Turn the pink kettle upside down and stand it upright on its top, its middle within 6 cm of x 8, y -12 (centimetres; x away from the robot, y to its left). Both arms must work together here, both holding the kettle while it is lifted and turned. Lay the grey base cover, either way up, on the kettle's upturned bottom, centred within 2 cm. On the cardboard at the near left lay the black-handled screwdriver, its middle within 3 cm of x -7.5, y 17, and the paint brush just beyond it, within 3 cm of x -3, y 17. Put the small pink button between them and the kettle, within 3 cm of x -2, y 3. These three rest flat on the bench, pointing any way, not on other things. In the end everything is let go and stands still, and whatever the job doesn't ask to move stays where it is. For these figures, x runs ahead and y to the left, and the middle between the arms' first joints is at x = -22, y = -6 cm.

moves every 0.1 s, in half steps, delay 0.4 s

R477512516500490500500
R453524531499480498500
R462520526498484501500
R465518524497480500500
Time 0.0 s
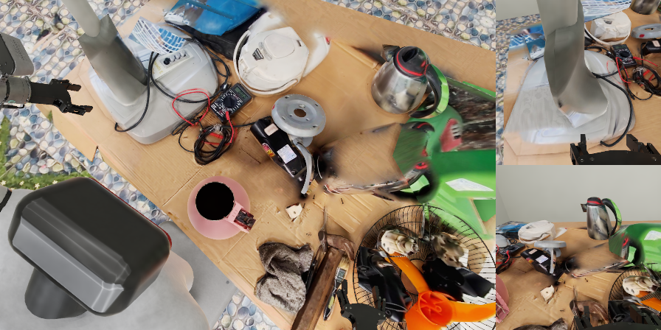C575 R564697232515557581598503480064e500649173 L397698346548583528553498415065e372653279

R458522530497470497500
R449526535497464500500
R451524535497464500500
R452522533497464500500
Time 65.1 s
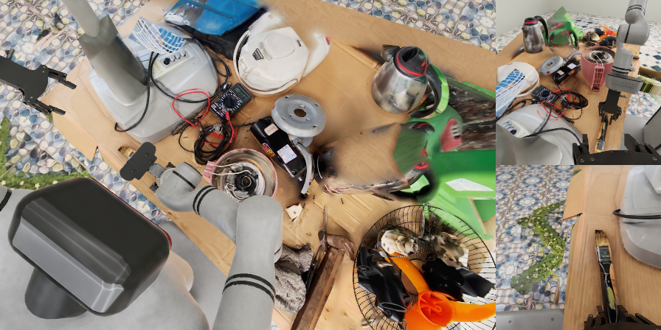C575 R440735303464590524557501582026e507635256 L404669332568571482474500403059e341595297

hold
R496498498
hold
hold
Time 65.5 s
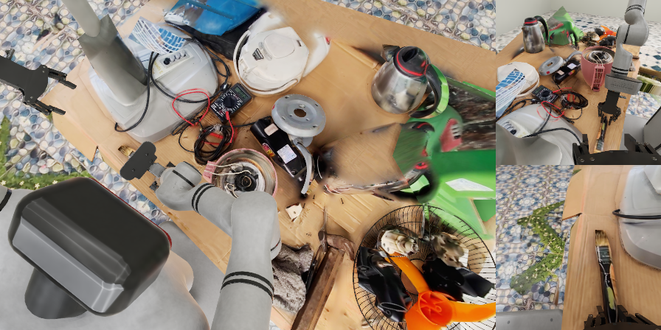C575 R439736304464590524557501582026e506634258 L404669332568571482474500403059e341595297

hold
R500500500502500499516
R500500500502500499516
R500500500500500500514
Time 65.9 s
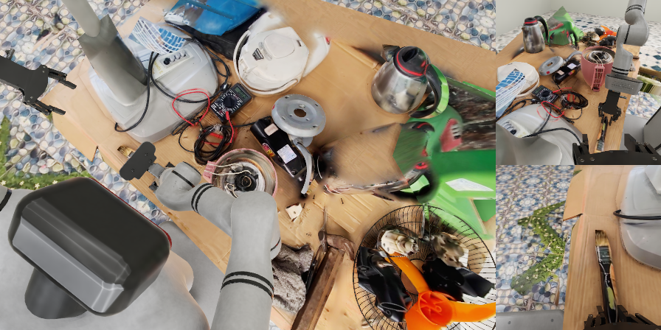C575 R439736304463590524557501582026e506634258 L404669332568571482474500403059e341595297

hold
hold
hold
hold
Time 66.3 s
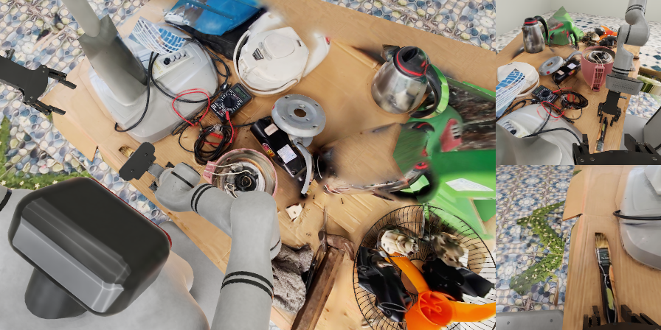C575 R439735304464590525557500582040e506634258 L404669332568571482474500403059e341595297

hold
hold
hold
hold
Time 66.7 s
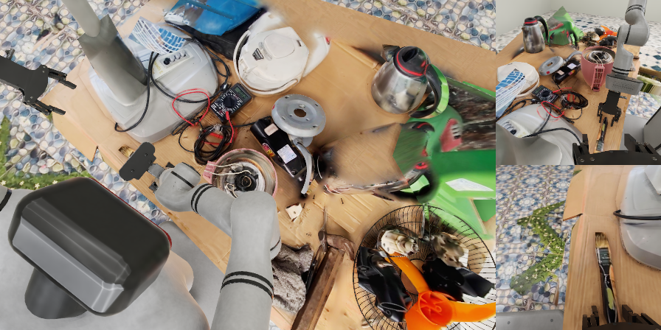C575 R439736304464590525557500582041e506634258 L404669332568571482474500403059e341595297

R502464499500498500486
R502430499500498500486
R524420482502484499491
R546428459500470497500
R560438450500466497500
R559446448499466498500e578470474
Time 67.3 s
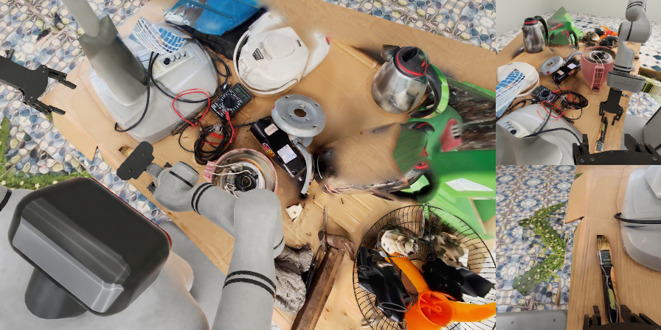C575 R438731303463590524557502582033e509631259 L404669332568571482474500403059e341595297

R556458448499470498500e567484468
R550466448497476500500
R541474458499480498500
R540474461500480500500
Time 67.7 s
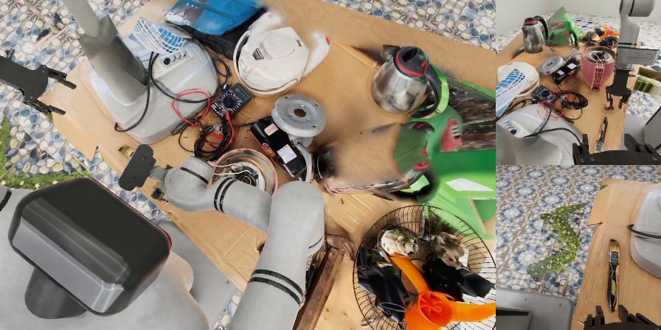C575 R445716294459590516536500593028e522621259 L404669332568571482474500403059e341595297

R544472453500474500500
R540478461499480498500
R542480463499480498500e534492469
R548478455500474500500e537494464
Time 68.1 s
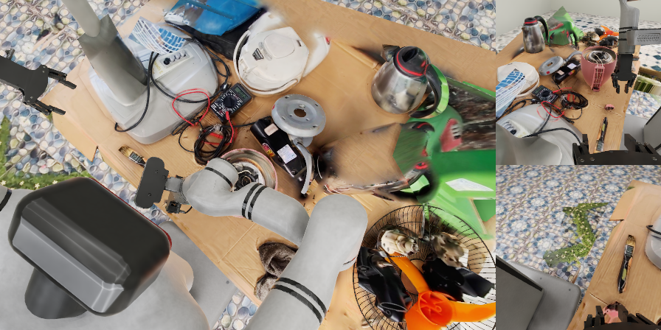C575 R454709284457590507518500598028e533617254 L404669332568571482474500403059e341595297

R543484458497480500500
R545486460499480498500
R551486455500474497500
R546490462497480497500
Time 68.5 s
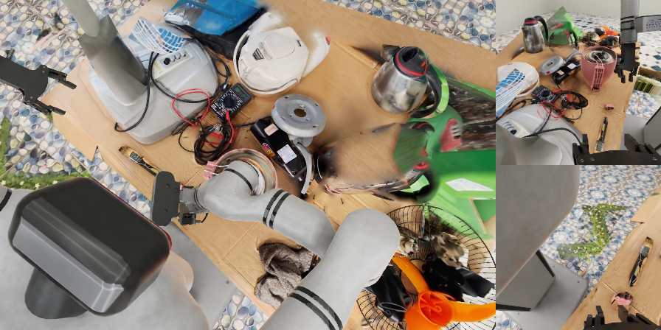C575 R462704275457590500498499600028e540613249 L404669332568571482474500403059e341595297

R548492467499480498500
R556492461500474497500
R550496466500480497500
R548498470499480498500e517502470
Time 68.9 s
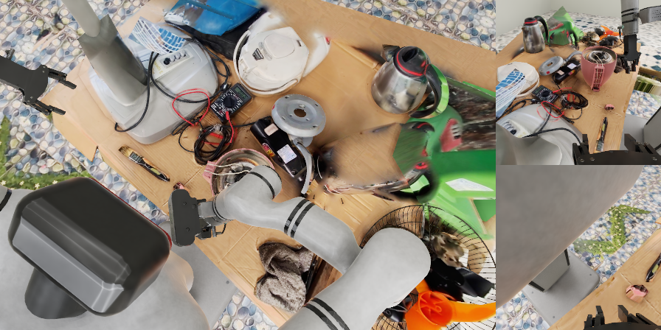C575 R471701267458591492481500598028e546610243 L404669332568571482474500403059e341595297

R558500467499476498500e517502467
R554502471499480498500
R556506477500480497500
R565510477500476497500
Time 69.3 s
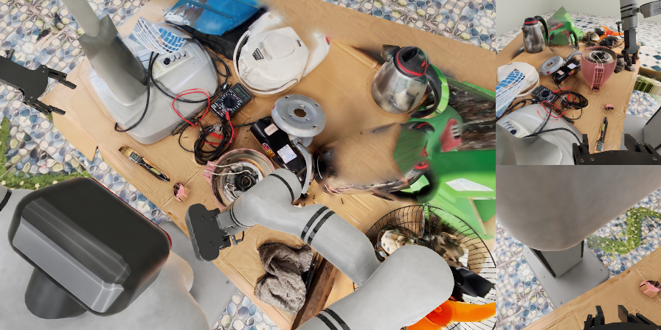C575 R481700260462591486464499593028e550608238 L404669332568571482474500403059e341595297

R560510478499480496500
R559512480499482496500
R565516485500478497500
R568518485499478498500e504512483
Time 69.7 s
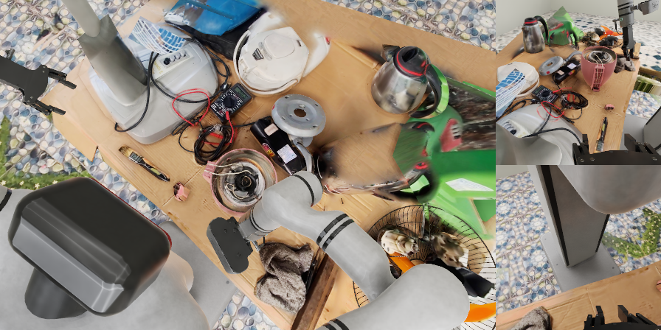C575 R493701255466592480447499585028e552607233 L404669332568571482474500403059e341595297

R566520489499480498500e501516486
R565524490499480498500
R565526493500478497500
R539516494499488498500
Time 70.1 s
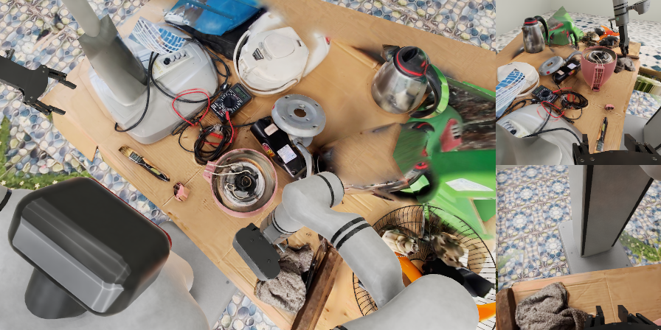C575 R506704252472593475433499574028e553607231 L404669332568571482474500403059e341595297

R537516495499490498500
R553524498500482500500
R567530496500480500500
R537518495500490500500
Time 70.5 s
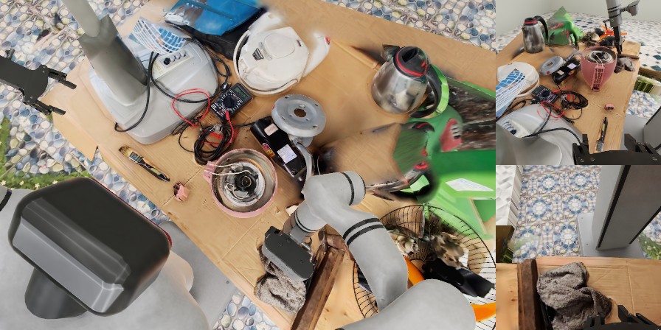C575 R519708251477593472423500564028e554609229 L404669332568571482474500403059e341595297

R535520495499490498500
R551528499500480500500
R558530498499482498500
R534520497499490498500
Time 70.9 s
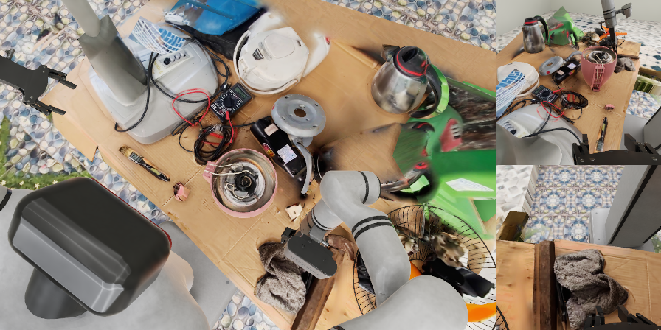C575 R530712251481594470416500554028e553611230 L404669332568571482474500403059e341595297

R524520498500492500500
R524522501500490500500
R523522499500492500500
R516520500500494500500
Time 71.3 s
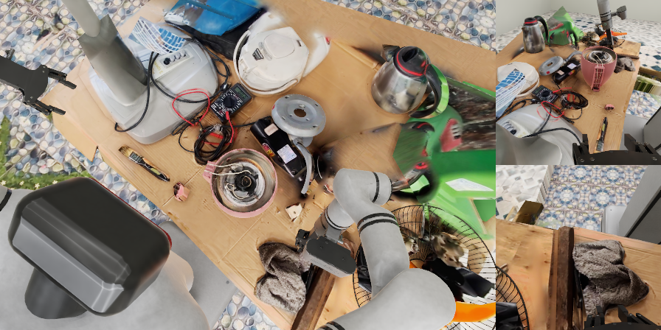C575 R539717251485594468410500544028e551614231 L404669332568571482474500403059e341595297

R514516498500496500500
R512512498500494500500
R509510498
R507510499
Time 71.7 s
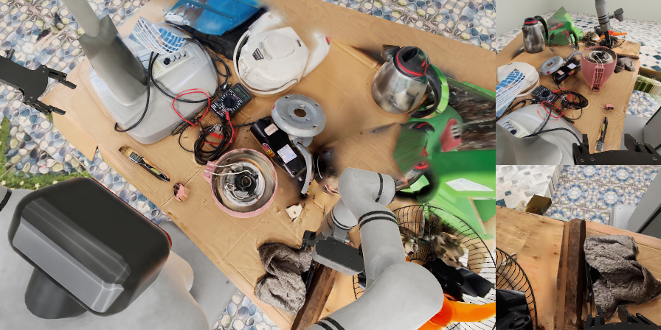C575 R544722251486594468408500539028e550617233 L404669332568571482474500403059e341595297

R507508499500498500500
R507508499
R509508498500496500500
R506506498
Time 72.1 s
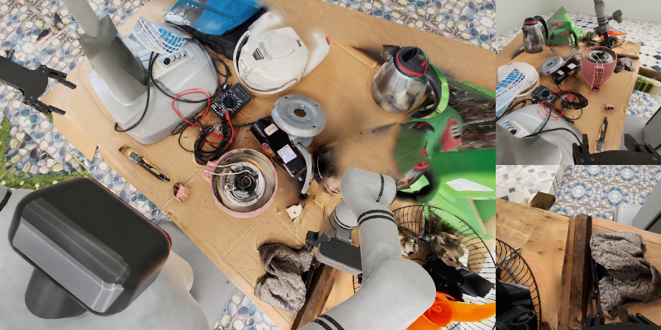C575 R546724251487594468407500536028e549618234 L404669332568571482474500403059e341595297

hold
hold
hold
hold
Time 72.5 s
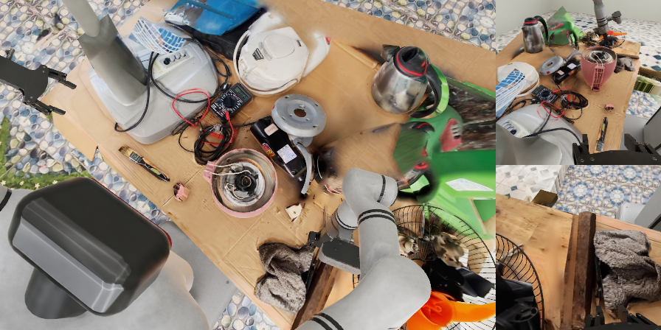C575 R548725251488594468406500534028e548619235 L404669332568571482474500403059e341595297

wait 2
R502520493500500500493
R504538489502498499493
R499534490
R496526493
R498522491
R497520490
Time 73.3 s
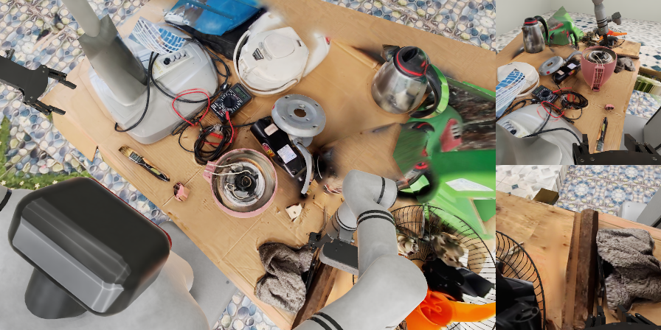C575 R549728250489594468406500534024e547621235 L404669332568571482474500403059e341595297

R496518493
R498514494
R498512494
R497506497
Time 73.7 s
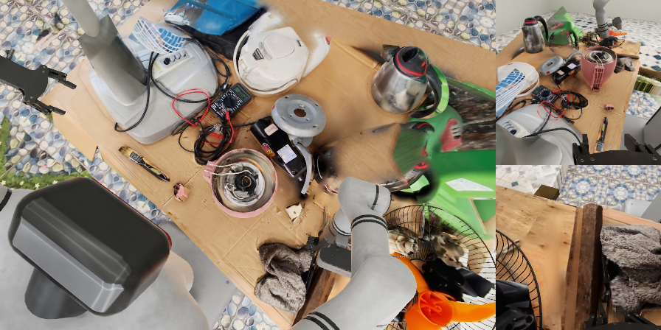C575 R549734248489594468406500533022e545624234 L404669332568571482474500403059e341595297

R494504499500496500500
R493502501500492500500
R494502499
R498502501
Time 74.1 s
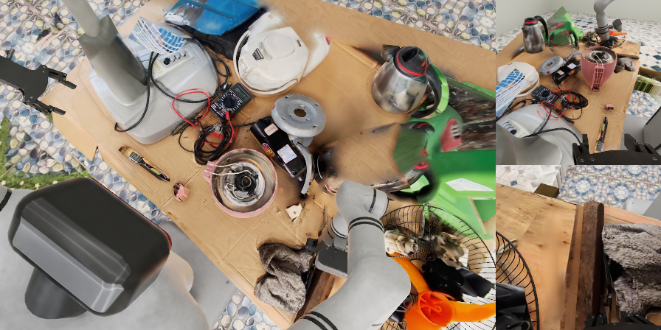C575 R548736247489594468406500533022e544626234 L404669332568571482474500403059e341595297

R498506501
R498508501
R500506503
hold
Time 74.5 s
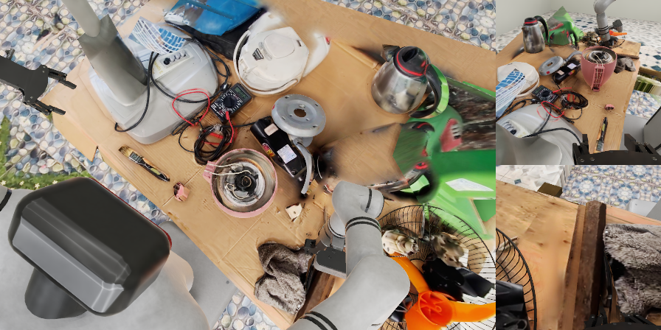C575 R548737247490594468405500530022e544626234 L404669332568571482474500403059e341595297

hold
hold
hold
hold
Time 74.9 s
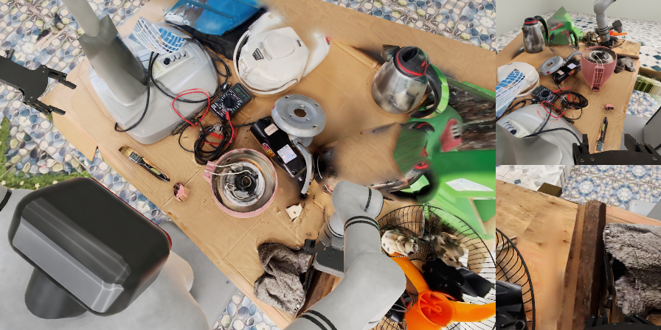C575 R547737247490594467405500530021e544627235 L404669332568571482474500403059e341595297

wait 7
R501502502500500500479
R501502502500500500479
R501502502502500499486
R501502502502500499486
R501502502500500500486
hold
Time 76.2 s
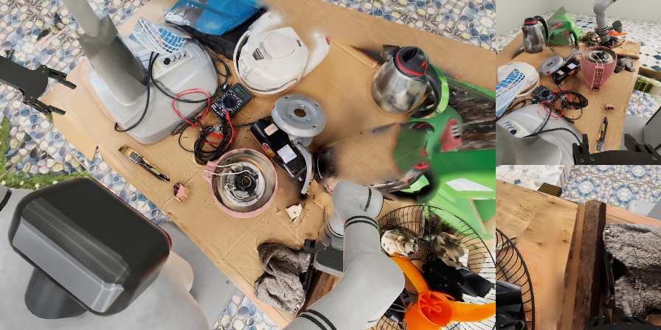C575 R547738247490594467405500530015e543627235 L404669332568571482474500403059e341595297

hold
hold
hold
hold
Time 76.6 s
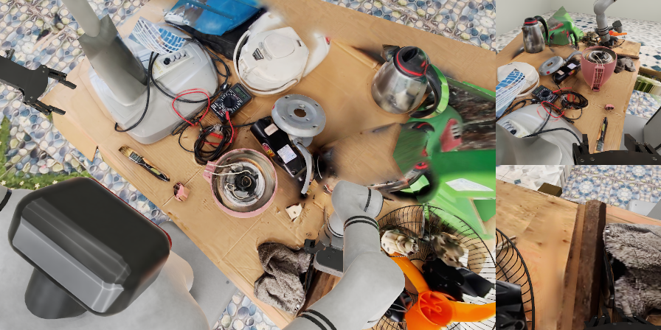C575 R547738247490594467405500530015e543627235 L404669332568571482474500403059e341595297

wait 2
R501482502
R501462502
R499430498500502500490
R496410501500506500490
